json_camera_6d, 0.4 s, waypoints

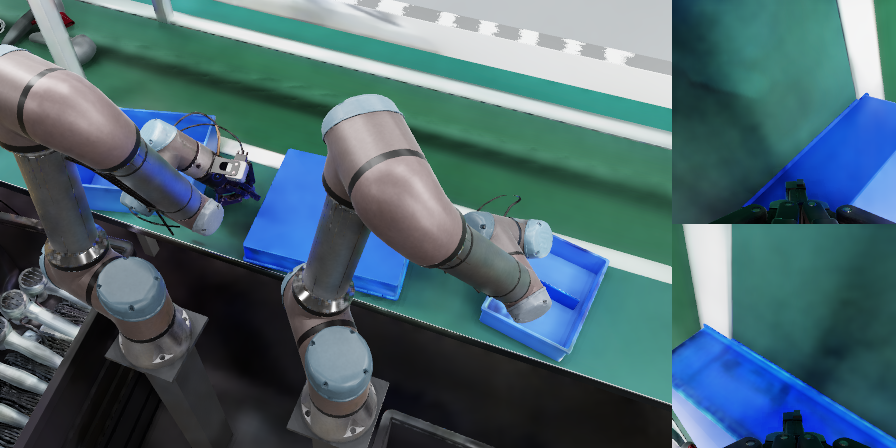R 203 26 1424, -61 -2 79, -12 99 -7, 0. L -197 -71 1486, 59 37 71, 60 -79 -10, 1. Camera 1215, 0 -59 -80
{"right": {"position": [0.203, 0.026, 1.424], "rotation": [0.784, 0.139, 0.606, -0.119, 0.990, -0.072], "gripper": 0.000}, "left": {"position": [-0.197, -0.071, 1.486], "rotation": [-0.530, -0.489, 0.693, 0.605, -0.791, -0.095], "gripper": 0.001}}

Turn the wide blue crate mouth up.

{"right": {"position": [0.197, 0.025, 1.426], "rotation": [0.785, 0.139, 0.604, -0.119, 0.990, -0.073], "gripper": 0.000}, "left": {"position": [-0.193, -0.070, 1.484], "rotation": [-0.532, -0.488, 0.692, 0.605, -0.791, -0.093], "gripper": 0.000}}
